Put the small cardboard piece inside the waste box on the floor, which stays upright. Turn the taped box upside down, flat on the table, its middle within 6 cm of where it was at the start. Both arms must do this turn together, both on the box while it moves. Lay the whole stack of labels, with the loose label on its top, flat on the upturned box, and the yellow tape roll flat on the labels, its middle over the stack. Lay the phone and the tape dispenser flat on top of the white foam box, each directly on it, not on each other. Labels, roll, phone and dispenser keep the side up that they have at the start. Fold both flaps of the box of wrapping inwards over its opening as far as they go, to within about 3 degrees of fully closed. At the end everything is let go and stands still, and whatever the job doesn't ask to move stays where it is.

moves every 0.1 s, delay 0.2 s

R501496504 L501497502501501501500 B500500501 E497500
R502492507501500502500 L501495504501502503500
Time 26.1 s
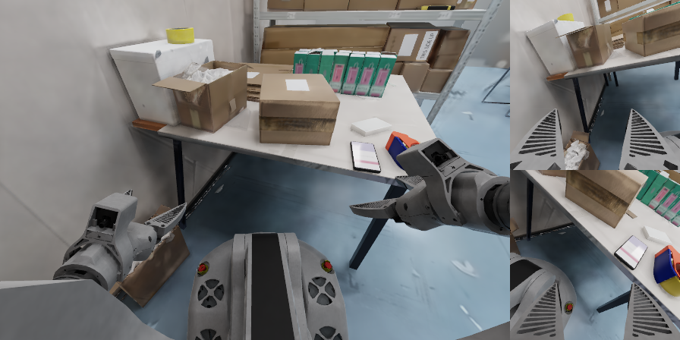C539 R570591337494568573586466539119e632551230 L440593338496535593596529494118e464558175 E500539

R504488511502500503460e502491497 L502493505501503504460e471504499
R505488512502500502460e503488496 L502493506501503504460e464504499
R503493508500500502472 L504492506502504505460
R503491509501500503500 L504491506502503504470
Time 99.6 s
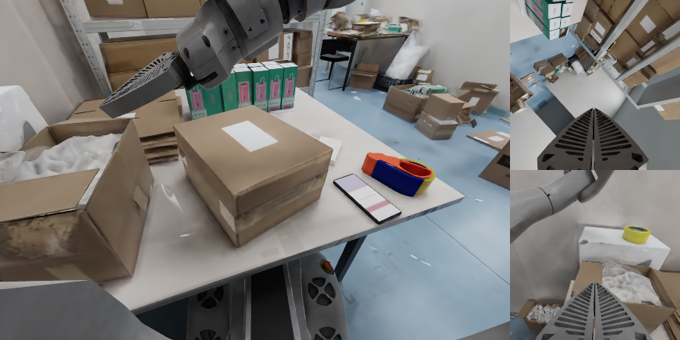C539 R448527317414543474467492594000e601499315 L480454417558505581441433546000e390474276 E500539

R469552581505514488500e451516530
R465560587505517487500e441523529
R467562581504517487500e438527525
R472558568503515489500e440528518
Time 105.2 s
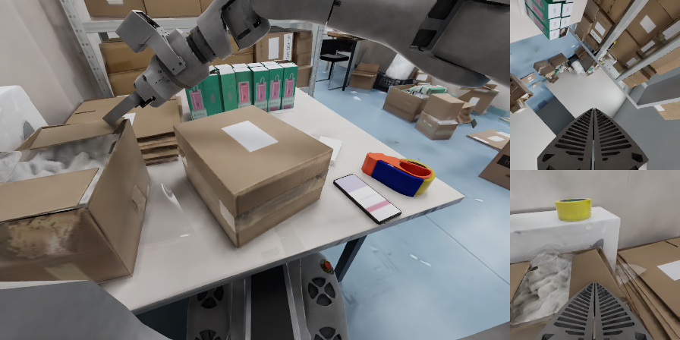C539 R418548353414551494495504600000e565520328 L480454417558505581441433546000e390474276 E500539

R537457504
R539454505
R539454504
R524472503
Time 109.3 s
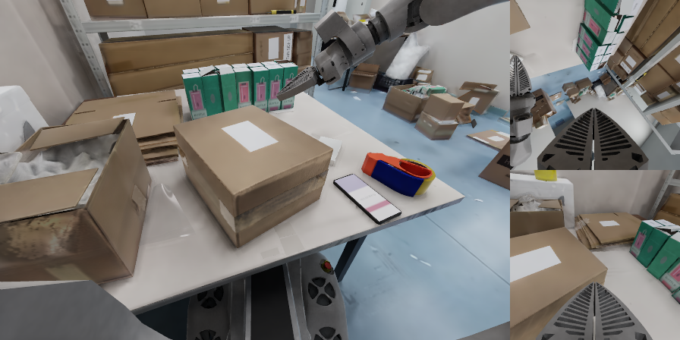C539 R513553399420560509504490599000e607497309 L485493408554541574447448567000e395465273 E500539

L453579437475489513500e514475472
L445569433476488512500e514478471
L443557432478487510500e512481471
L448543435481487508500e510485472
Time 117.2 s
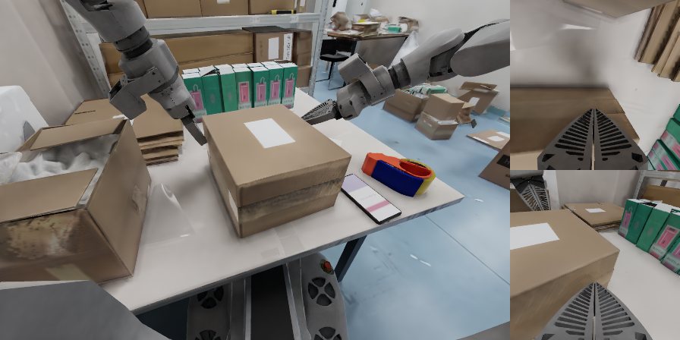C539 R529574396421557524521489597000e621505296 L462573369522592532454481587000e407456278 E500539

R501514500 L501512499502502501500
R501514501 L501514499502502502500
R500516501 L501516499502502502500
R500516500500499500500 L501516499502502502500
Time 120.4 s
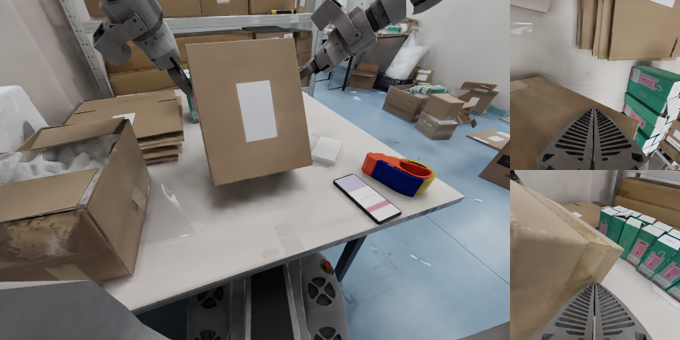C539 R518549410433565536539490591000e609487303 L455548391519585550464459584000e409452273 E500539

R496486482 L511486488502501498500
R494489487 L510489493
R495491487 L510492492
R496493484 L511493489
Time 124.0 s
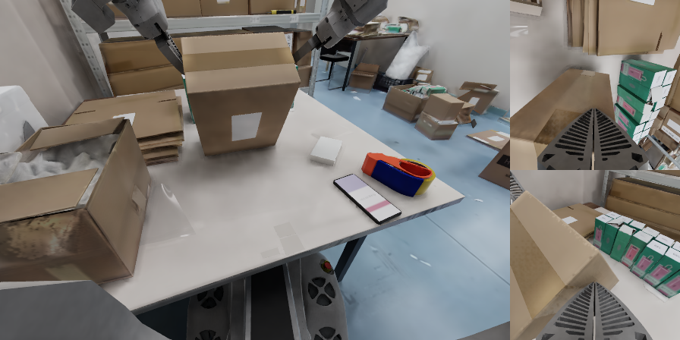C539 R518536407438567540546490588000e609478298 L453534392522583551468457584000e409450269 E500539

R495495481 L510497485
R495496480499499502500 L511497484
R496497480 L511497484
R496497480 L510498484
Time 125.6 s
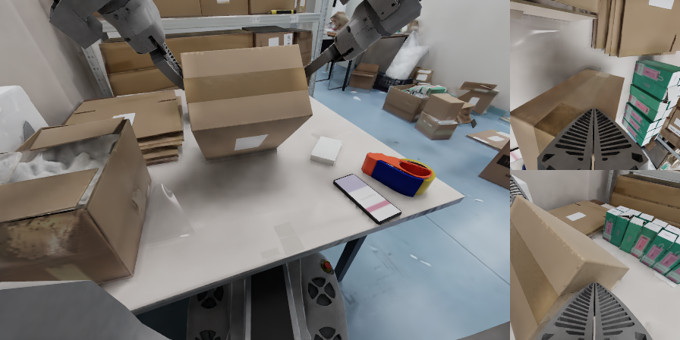C539 R523538386438568540547492588000e621481283 L458537371523583550468458585000e402452255 E500539

R496496480 L509497485e500498490
R496496481 L509497485500501499500
R496497480499498502500 L509498485
R495496486 L507497491
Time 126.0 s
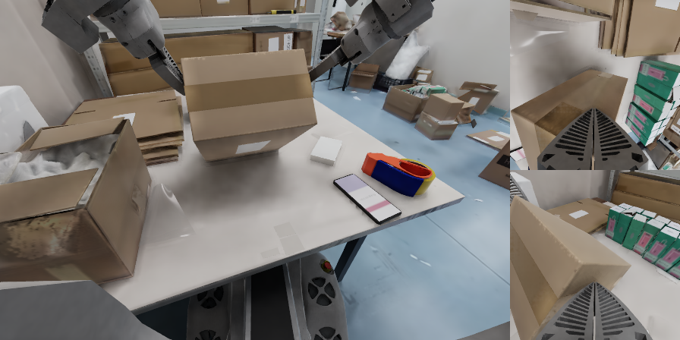C539 R524539380439568539547492588000e623483280 L460538365523584549468459585000e401452251 E500539

R495497485498498501500 L507498491500501498500
R496498482 L508499488
R496499480 L509500485499501499500
R496498480499499501500 L509499485
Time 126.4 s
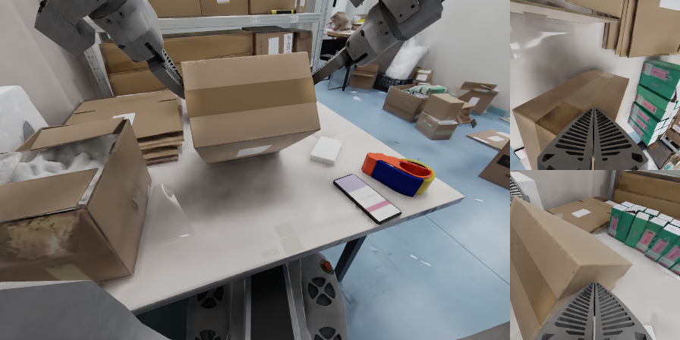C539 R525540376439569538547493588000e625484277 L461538361524584549468460586000e401453249 E500539

R497498481 L509499485499501499500
R497498481498499502500 L509499485
R497498481 L509499485
R495497485 L508498490
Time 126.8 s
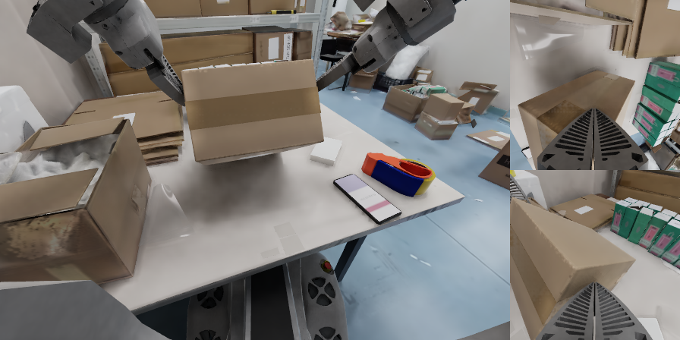C539 R527541370439570537547494588000e627487274 L462540355524585547468462587000e400453246 E500539

R495497486499499501500e501497493 L507498491500501498500
R496499484498499500500e501496492 L508500489499501498500
R496499482498498500500 L508501486498500498500
R496500481497498501500 L508502485
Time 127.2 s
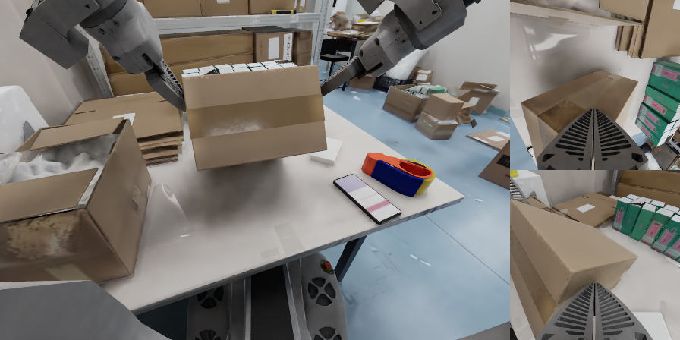C539 R528542366439571536547496588000e628488271 L463541351524585546468462587000e399454244 E500539

R496501480497499502500 L508502486499501499500
R497501480 L508502486
R497500481498499501500 L508502486499501498500
R496498486e501498494 L508500490
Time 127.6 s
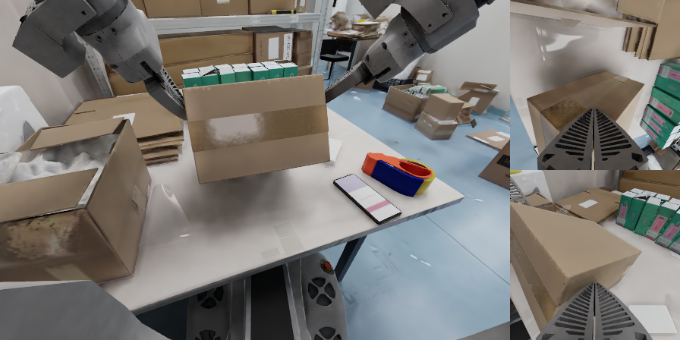C539 R529545360440573533547498588000e629489269 L465543345524587544467465588000e398455242 E500539

R495501486498498501500e501499494 L507502490499500499500
R494502484498498501500 L506505489498500499500
R495504482497499501500 L507506488
R496505483 L508506488499501498500
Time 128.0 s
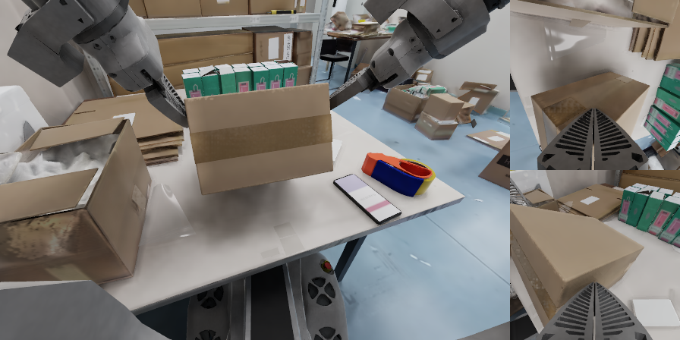C539 R530546357441574532547499588000e630491267 L466545341525587542467467588000e398455241 E500539

R496505483497499501500 L508506488499501498500
R495505483497498501500 L508506488498500498500
R495506482497498501500 L507507488
R494502486 L506503492
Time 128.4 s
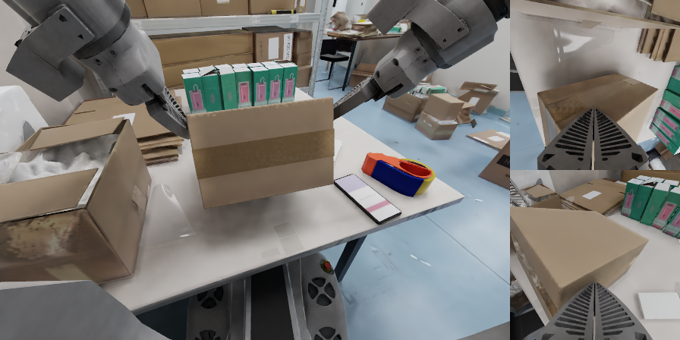C539 R532550351442576530548502588000e630494265 L467549336526588540467469589000e397456240 E500539

R494504490498499501500 L505505497499501499500
R494508492497499501500 L506509498
R493512492496499501500 L506513498498501498500
R493513492496499501500 L506514498497500498500
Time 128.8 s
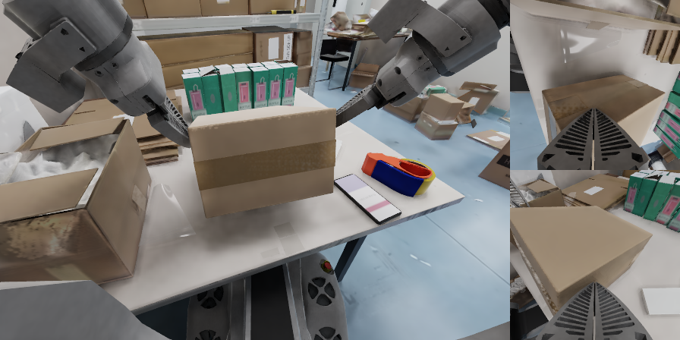C539 R532553348442577528548503588000e631495265 L468552333526589538467471590000e396457240 E500539

R493513493496499501500 L506513499
R493513493496499501500 L506513498498501498500
R493513493496499501500 L506513497497501498500
R493512494497499501500e500503505 L506512499498501498500
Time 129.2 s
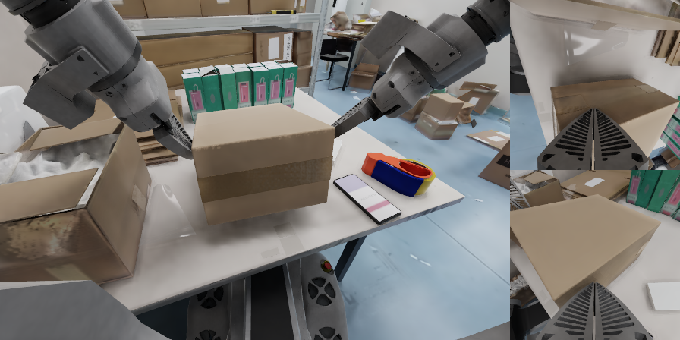C539 R532559347444579525548507588000e631495266 L468558332526590535466475591000e396457243 E500539

R493512495497499501500e499503506 L506512501498501498500
R494513496496499501500 L506512502
R494513496496499501500 L506513502498500498500
R494512497497499501500 L506513502
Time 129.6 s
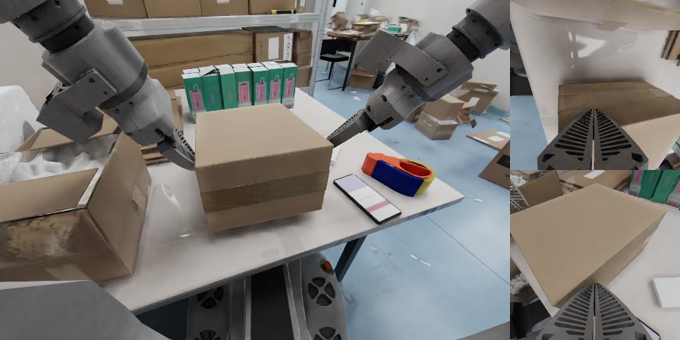C539 R532565346444580522548510587000e630495268 L468564331527591531466479592000e395458247 E500539

R493511497497499501500 L506512502498500498500e496506515
R493511498497499501500 L506512502498501498500e495508516
R493508497497500501500 L506509501
R493504496 L506504501
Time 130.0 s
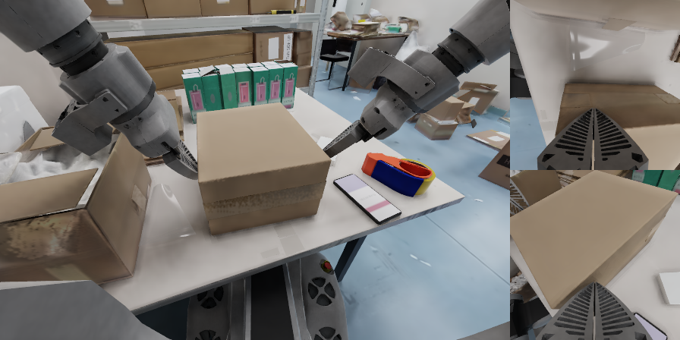C539 R533571346446582518548512587000e630494270 L468570331527592529466481592000e395459251 E500539

R493500495 L507500501
R499498496 L500499499
R505498498 L494498497
R510498499e504514496 L490497497
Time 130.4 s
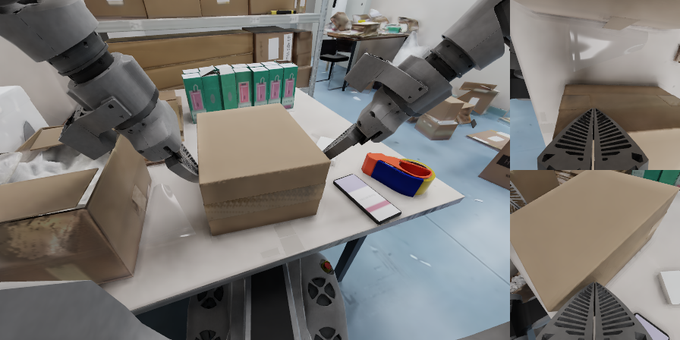C539 R532572347446582518548513587000e629493271 L468572332528592528466482592000e393461253 E500539

R511482501e502504497 L490481498e490511488
R508466502 L493466499e497502484
R507458504 L492458502501499500534
R507458503 L491458502501499500534
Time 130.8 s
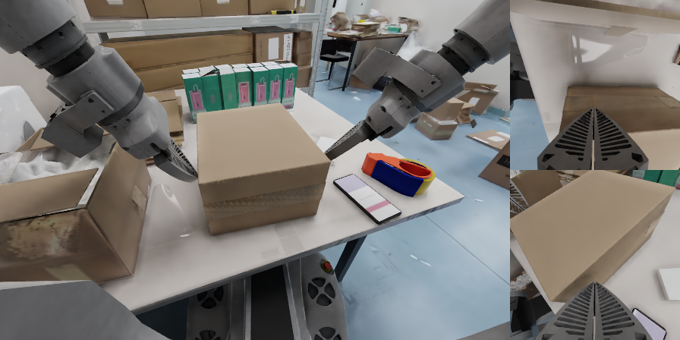C539 R535568346444582516547516587000e630495270 L465567330529592527467484593000e390465249 E500539

R507458502 L491458502501499500525
R508459502 L492458501501499500505e512486481
R505475502 L494474502e510488487
R503491502 L497488504
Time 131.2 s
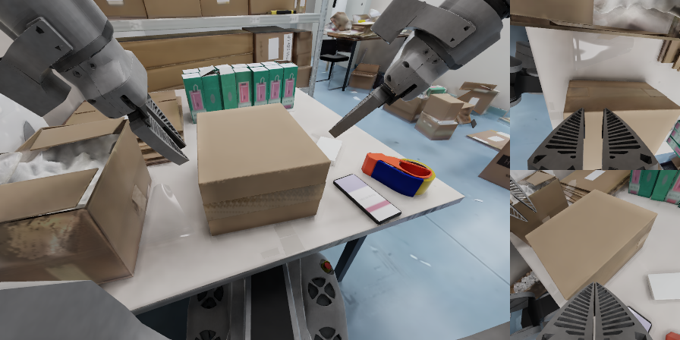C539 R538552347444581516547516587000e628488269 L463552329530592527467484593032e391463243 E500539

R501498500 L499497502
hold
hold
hold
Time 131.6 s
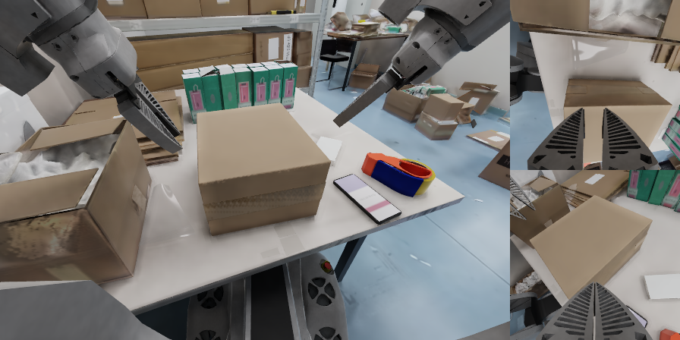C539 R539548348444582516547515587000e628486269 L462547330529592528466483593032e393460239 E500539

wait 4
B499498506
B498493512
B497489517
B495485519
B494482520
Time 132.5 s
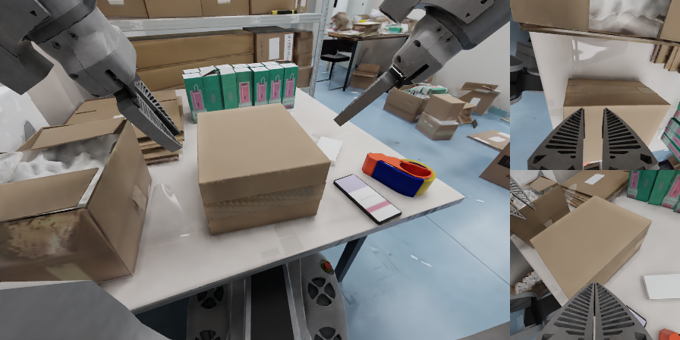C539 R539548348444582516547515587000e628485269 L462547330529591528466483592032e394460239 E500539

B494481520
B494480520
B494480520
B494480520
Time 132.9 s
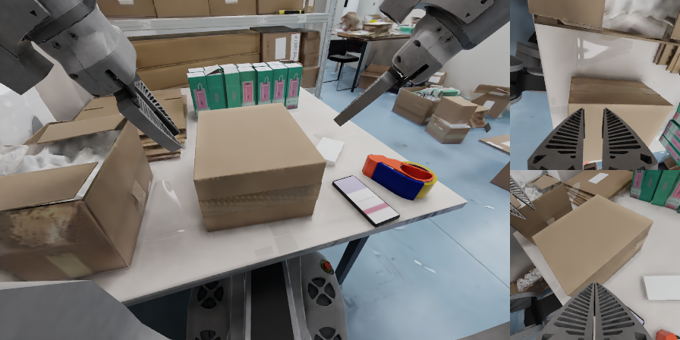C539 R538547347445582516548515587000e627485268 L461546329529591528466483592032e392460239 E500539

B493480520
B493480521
B493480520
B493480520
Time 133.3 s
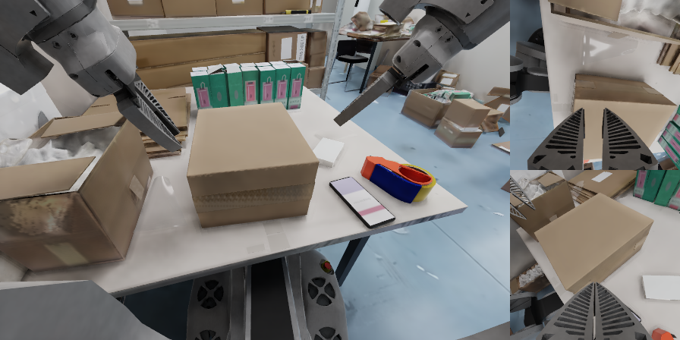C539 R543548346445582516548515587000e631486268 L465547329529591528466483593032e397461238 E500539

B494480520
B494480520
B494480520
B493480520
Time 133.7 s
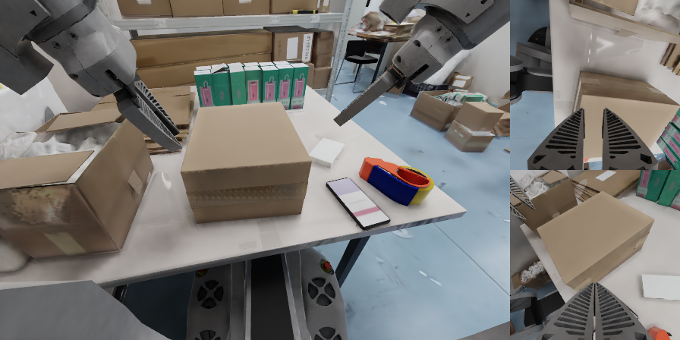C539 R544551347445582516548515586000e633488268 L467550329529591528466483593032e398463239 E500539

B493480520
B493480520
B493480520
B493480520
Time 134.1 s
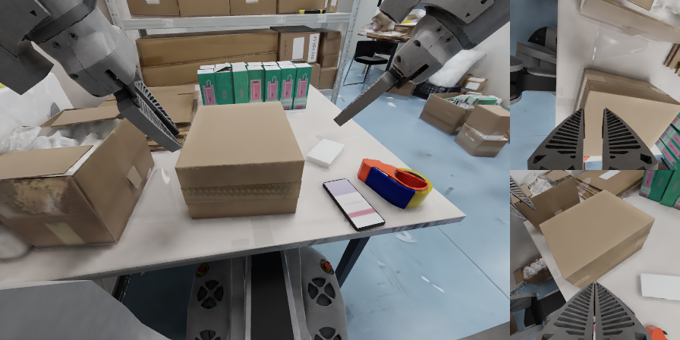C539 R543552348445582517548515586000e632490269 L466551331529591528467483593032e397465241 E500539

B493480520
B493480520
B493480521
B493480521
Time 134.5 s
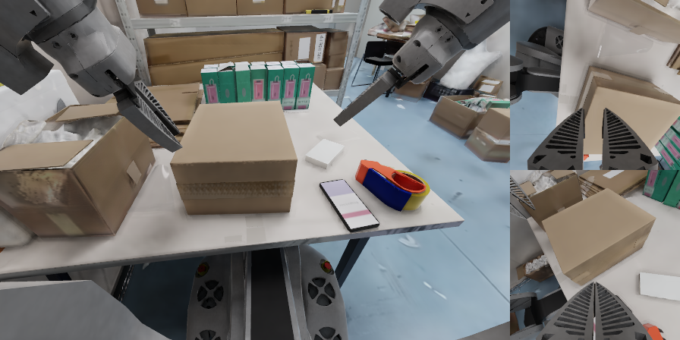C538 R541547347444582516547515587000e631485269 L464546329529591528465483592032e397460237 E500539

B493480520
B493480520
B493480520
B493480520
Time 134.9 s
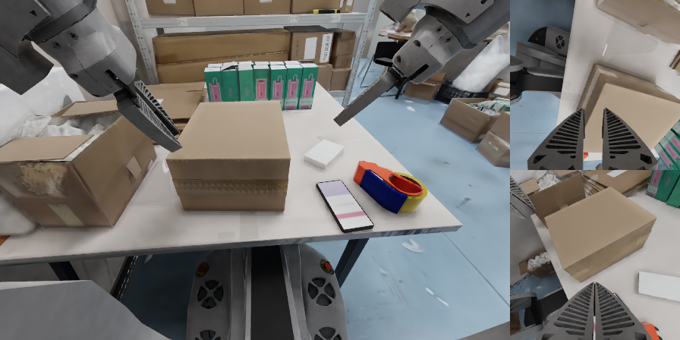C539 R545546348445582516548515587000e633484270 L468545331529591528466483592032e399459240 E500539

B493480520
B493480520
B493480520
B493480520
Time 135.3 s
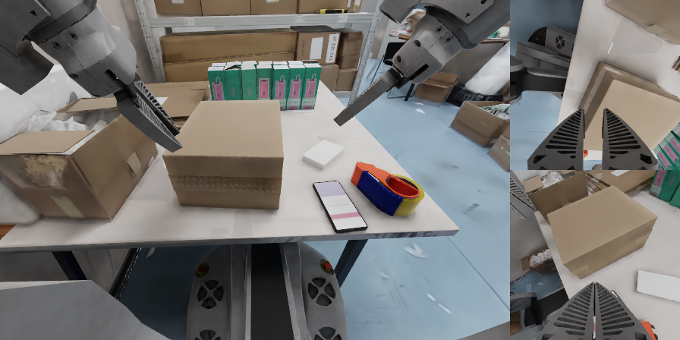C539 R541550345445582516548515586000e630487266 L464549328529591528466483593032e395462238 E500539

B493480520
B493480520
B493480520
B493480520
